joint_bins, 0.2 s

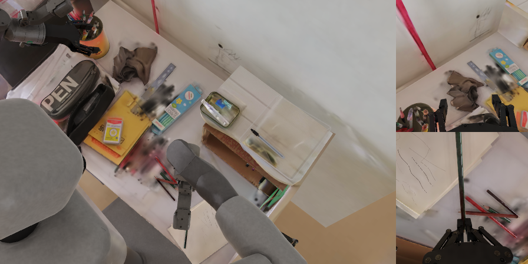R joints 68 20 -107 -93 -51 -44 56, 304 -38 52, 1 0 -100, -65 76 -1, 4. L joints 30 33 -45 -112 -13 38 -60, 362 431 238, 74 -32 -59, -40 -92 -1, 72. Camera 123 -260 1218, 25 27 -93, 73 -68 0

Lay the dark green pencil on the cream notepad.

125 138 132 127 139 146 136 0 128 128 128 128 128 128 128 255
